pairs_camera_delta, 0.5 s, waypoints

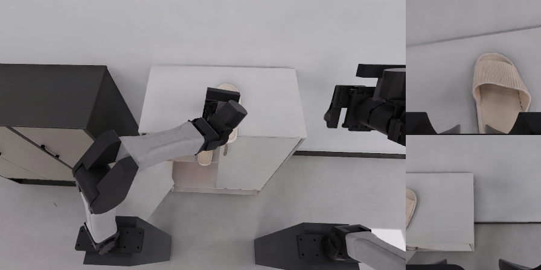R 361 -43 608, 4 -34 94, 100 3 -3, 73. L 36 -56 799, 2 -52 86, 99 14 7, 35. Camera 736, -1 -46 -89

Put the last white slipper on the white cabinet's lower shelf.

R: position x=+0 y=+0 z=+0 rotation rx=+0.0 ry=+0.1 rz=+0.0 grip=+1 | L: position x=+9 y=-50 z=+46 rotation rx=+0.0 ry=+0.3 rz=+0.1 grip=-1
